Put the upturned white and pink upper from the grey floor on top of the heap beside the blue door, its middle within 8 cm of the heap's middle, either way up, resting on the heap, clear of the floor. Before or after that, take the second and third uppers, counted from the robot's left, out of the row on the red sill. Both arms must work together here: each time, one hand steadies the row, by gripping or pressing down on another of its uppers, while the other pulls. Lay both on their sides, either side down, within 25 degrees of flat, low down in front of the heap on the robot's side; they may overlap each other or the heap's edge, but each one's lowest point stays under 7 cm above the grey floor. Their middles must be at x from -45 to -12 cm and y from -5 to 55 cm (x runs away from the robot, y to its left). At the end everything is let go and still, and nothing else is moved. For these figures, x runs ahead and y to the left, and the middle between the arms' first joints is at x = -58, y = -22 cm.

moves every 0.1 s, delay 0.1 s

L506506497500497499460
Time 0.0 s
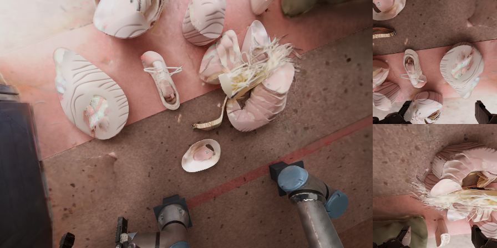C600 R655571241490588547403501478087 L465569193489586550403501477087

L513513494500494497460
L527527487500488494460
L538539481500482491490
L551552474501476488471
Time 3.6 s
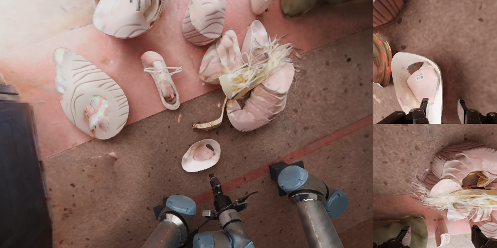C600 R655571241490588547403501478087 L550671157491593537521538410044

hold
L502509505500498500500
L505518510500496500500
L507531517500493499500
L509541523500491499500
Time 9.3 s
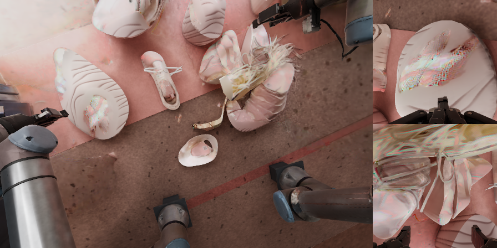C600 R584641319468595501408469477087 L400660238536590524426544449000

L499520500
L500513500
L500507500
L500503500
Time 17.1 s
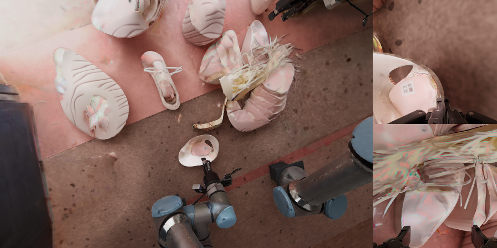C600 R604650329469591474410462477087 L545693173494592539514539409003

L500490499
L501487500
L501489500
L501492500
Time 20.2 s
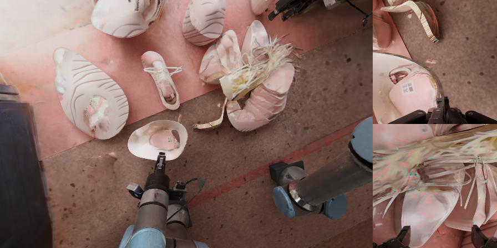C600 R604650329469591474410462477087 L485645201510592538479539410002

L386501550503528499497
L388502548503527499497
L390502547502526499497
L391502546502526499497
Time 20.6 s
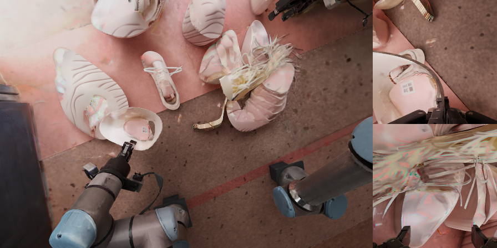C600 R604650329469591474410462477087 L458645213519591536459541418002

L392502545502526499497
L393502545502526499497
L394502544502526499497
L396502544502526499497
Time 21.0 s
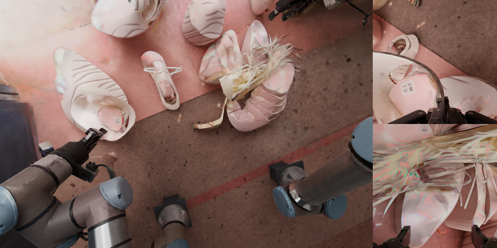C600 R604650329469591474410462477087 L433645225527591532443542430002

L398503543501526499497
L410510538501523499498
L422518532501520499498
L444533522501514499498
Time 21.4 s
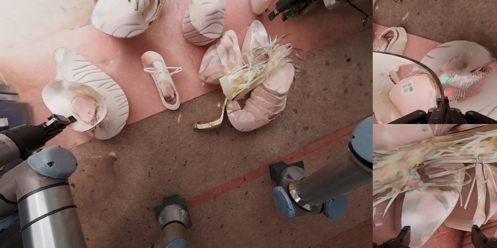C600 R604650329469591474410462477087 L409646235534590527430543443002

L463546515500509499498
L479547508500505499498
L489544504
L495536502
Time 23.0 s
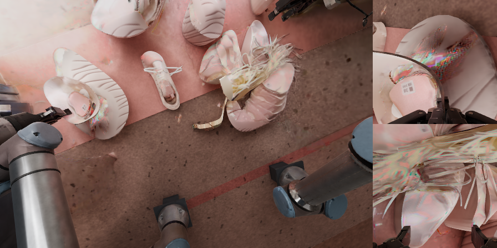C600 R604650329469591474410462477087 L400664239537590524426544449002

hold
R499504498500500500460 L497494498500499500531
R499507496500500500460 L495488497500499500531
R499511495500500500460 L491473494500500500531
R498512494 L487458492500500501531
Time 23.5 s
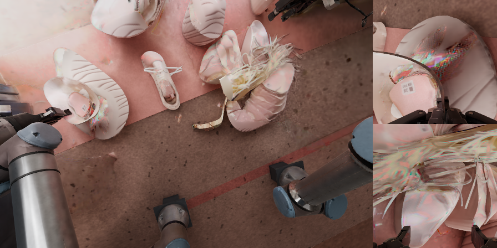C600 R604651329469591474410462477080 L399663238537590524426544449014

R498512493501500500460 L491443495501500501540
R498512493501500500460 L496435497501501501533
R498513493500500500460 L519440510500503503531
R498513493500500500460 L541449522499505504531
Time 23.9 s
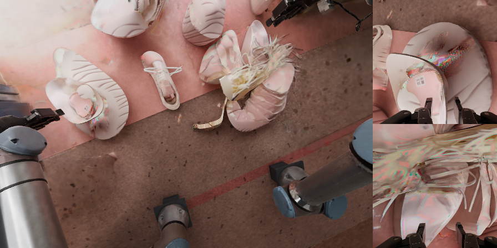C600 R604655328469591474410463477044 L398651237537590524426544449046

R498513493500500500460 L564459534498507506517
R498513493500500500466 L579467542497508507500
R498513493500500500481 L589473546497508508500
R498513493500500500490 L594475549497509508500
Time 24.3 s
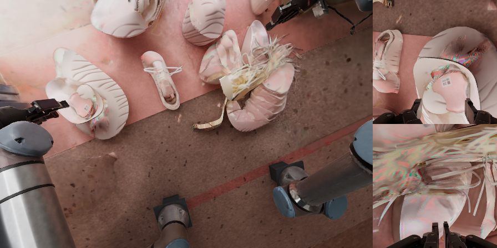C600 R603658326469591474410463477006 L413641245534592520421539453063

R498511494500500500494 L597476550497509508500
R498510495 L598477551497509508500
R498509496 L598477551497509508500
R498509496 L599477551497509508500
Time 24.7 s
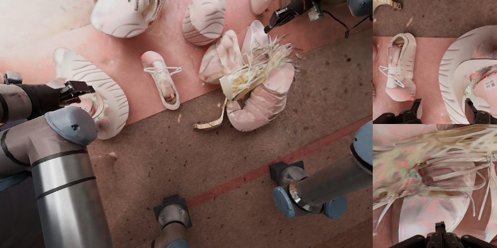C600 R603661325469591474410463477000 L436637257529595515416533458063

R498508496 L598476552497509508500
R498508497 L599476552497509508500
R498508497 L599477552497509508500
R498508497 L599479551497509508500
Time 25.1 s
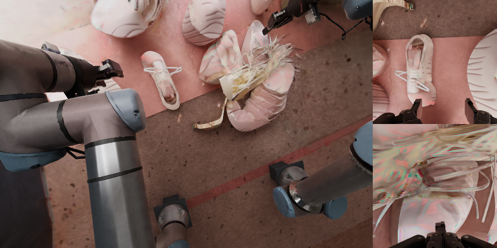C600 R603664324469591474410463477000 L460631270524597511411526463063

R498509497 L599482550497510508500
R498510497 L599483549497510508500
R498510497 L599487547497509508500
R498511497 L599490545497509507500
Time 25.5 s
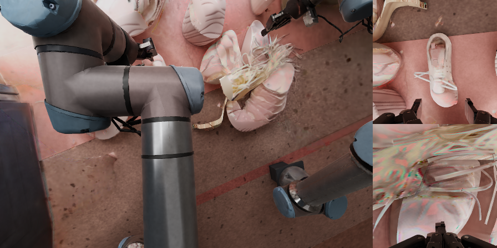C600 R602665324469591474410463477000 L484627282518598506406519470063

R498511496 L601496543497505507500
R498511496 L603500541498502506500
R498509497 L605506539498500506500
R498507497 L606510536498498506500
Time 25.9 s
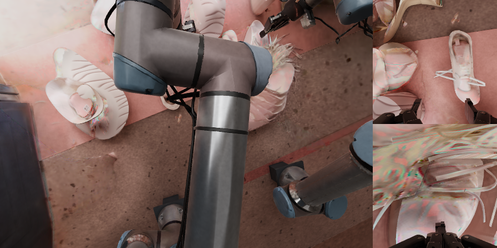C600 R602668323469591474410463477000 L508626293513599503405513473063

R498505498 L607515534498497506500
R499503498 L607519532498496506500
R499502499 L605522530499496506500
R499502499 L603524528499496506500
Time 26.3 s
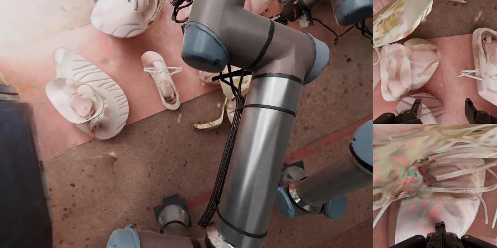C600 R602668323469591474410463477000 L533630301508600502405508470063

L592531525499497505500
L581538522499498504500
L563543516
L548546512
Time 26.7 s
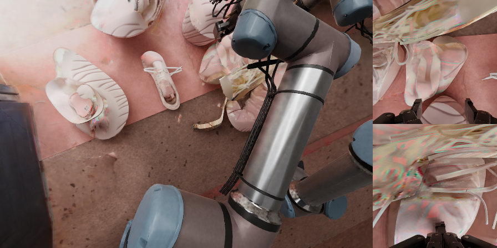C600 R602669323469591474410463477000 L555638307504600501405504468063

L532540508
L521533505
L513522503
L508513502
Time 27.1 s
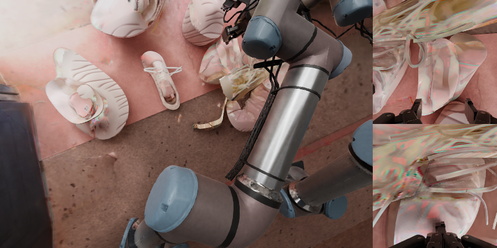C600 R602669323469591474410463477000 L562647309503600501405503468063

L504508501
L502504500
L501502500
hold
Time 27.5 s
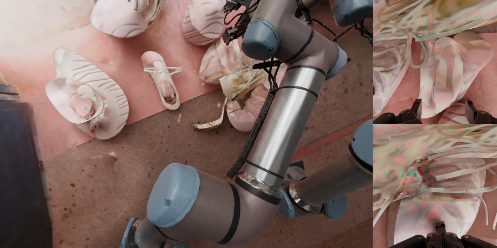C600 R602669323469591474410463477000 L563649309503600501405503468063

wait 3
R500501500 L500509497500499500500
R500502500 L500518494
R500503500 L500526493500498499500
R500504500 L500529492
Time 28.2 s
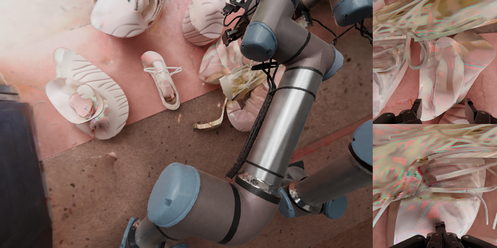C600 R602669323469591474410463477000 L563653308503600500406503467063

R500506499 L501525494
R500506499 L501522496
R500505499 L501518498
R500504500 L500516499
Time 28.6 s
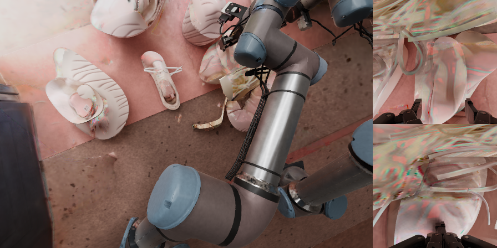C600 R602670323469591474410463477000 L563660307503600501406503466063

R500503500 L500515500
R500502500 L500516500
L500512500
L500508500
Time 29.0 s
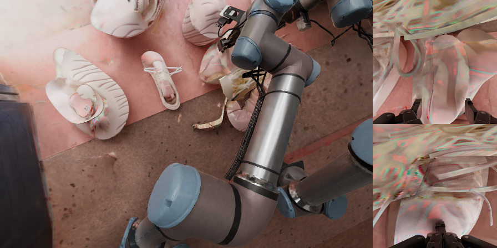C600 R602671323469591474410463477000 L563663307503600501406504466063

L500504500
L500502500
hold
hold
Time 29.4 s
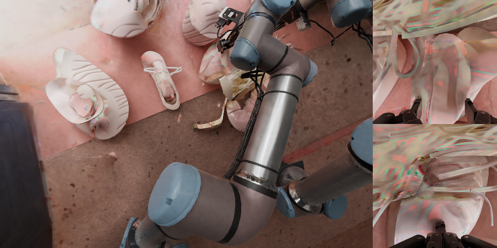C600 R602671323469591474410463477000 L563664307504600501406504466063

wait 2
R500501500
R500503500
R500503500
R500503500
R500503499
R500503499
R500502499
R500502499
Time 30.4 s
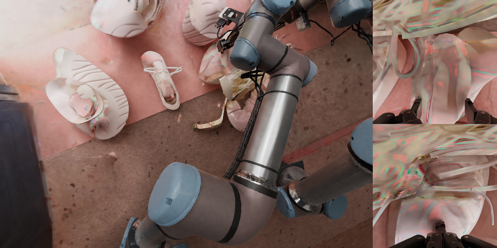C600 R602671323469591474410463477000 L563664307504600501406504466063

hold
hold
R500502499
R500502499
R500502499
R500502499
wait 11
L500500500500500500460
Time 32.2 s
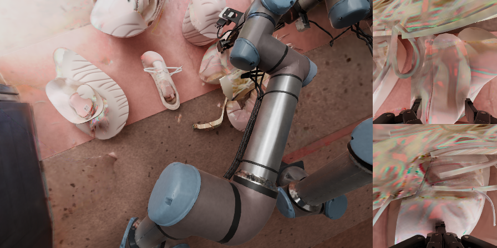C600 R601672323469591474410463477000 L563664307504600501406504466063

L500500500500500500460
L500499500500500500460
hold
L500499500500500500460
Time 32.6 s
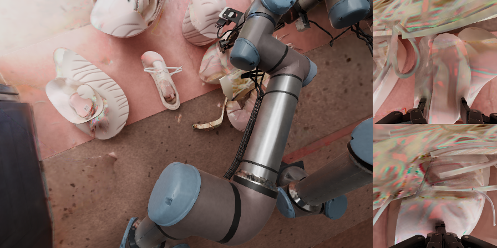C600 R601672323469591474410463477000 L563664307504600501406504466035

L500499499500500500465
L500499499500500500470
L500499499500500500470
L500493500500500500470
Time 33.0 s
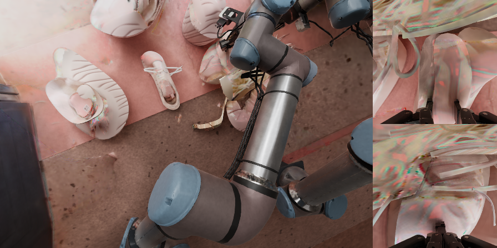C600 R601672323469591474410463477000 L563664307504600501406504466030

L500488500
L500477501
L500467503
L500454502
L499444502
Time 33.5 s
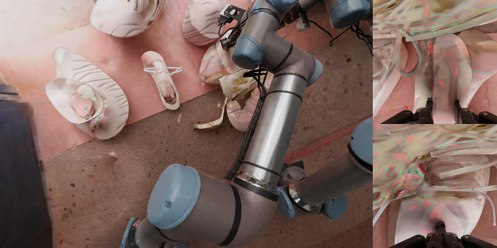C600 R601672323469591474410463477000 L563659307504600501406503466030

L499436501
L499430501
L499427500
L499426500
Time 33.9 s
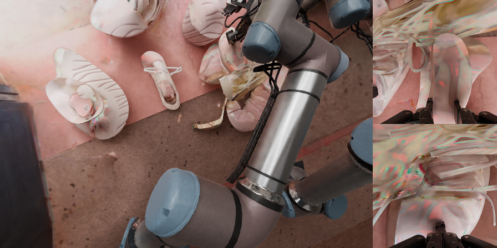C600 R601672323469591474410463477000 L563643307504600501406503466030

L499427500
L499428500
L499439500
L499452500
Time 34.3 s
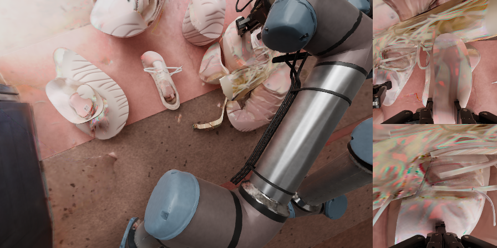C600 R601672323469591474410463477000 L563625307504600501406504466030

L499470500
L499482500
L499492501
L500497501
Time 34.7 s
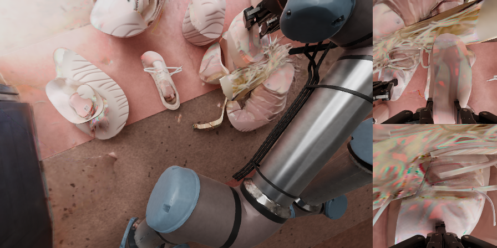C600 R601672323469591474410463477000 L563618307504600501406504466029

hold
hold
L500502501
L500502501
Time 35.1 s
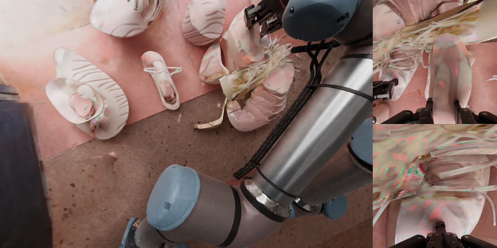C600 R601672323469591474410463477000 L563617307504600501406504466029

hold
hold
hold
hold
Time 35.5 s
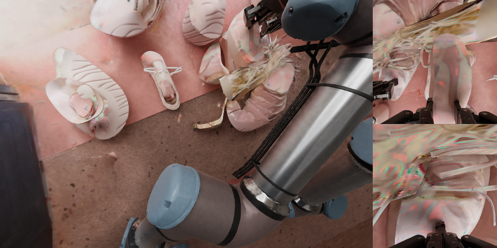C600 R601672323469591474410463477000 L563618307504600501406504466029

hold
L492495498501501497490
L484490496503502494490
L469483492504504489490
L455475489506506484490
L435478483505506486490
